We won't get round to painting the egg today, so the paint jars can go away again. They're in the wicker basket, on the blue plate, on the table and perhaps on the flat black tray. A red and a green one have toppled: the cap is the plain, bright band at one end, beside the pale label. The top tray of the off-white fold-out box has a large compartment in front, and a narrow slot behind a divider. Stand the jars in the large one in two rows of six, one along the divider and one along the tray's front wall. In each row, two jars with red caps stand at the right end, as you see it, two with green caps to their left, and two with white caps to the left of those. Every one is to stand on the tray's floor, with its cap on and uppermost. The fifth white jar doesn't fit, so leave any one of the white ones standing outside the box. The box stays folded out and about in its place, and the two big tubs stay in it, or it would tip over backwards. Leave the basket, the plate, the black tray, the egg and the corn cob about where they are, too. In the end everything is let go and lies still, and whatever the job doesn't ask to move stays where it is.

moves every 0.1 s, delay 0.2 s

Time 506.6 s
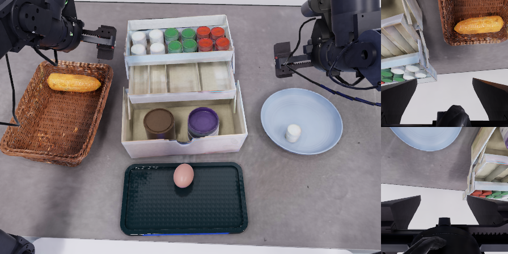C557 R551624370484571569402499479087 L444625380512577562402499520087

L501498501
hold
hold
hold
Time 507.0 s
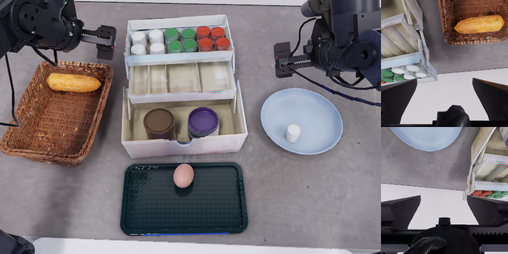C557 R551624370484571569402499479087 L444625380513577563402499521087

hold
hold
hold
hold
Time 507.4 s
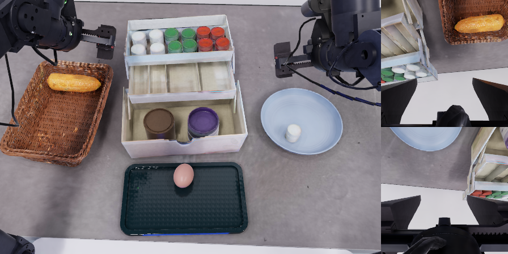C557 R551624370484571569402499479087 L444625380513577563402499521087

hold
hold
hold
hold
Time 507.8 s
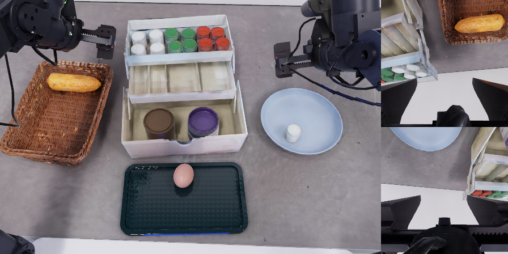C557 R551624370484571569402499479087 L444625380513577563402499521087

hold
hold
hold
hold
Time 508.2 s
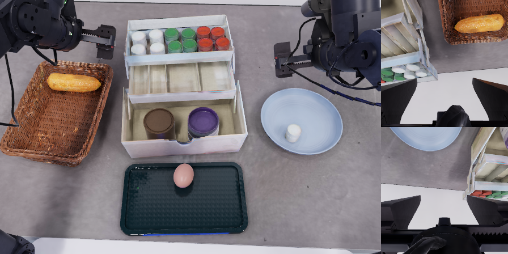C557 R551624370484571569402499479087 L444625380513577563402499521087

done
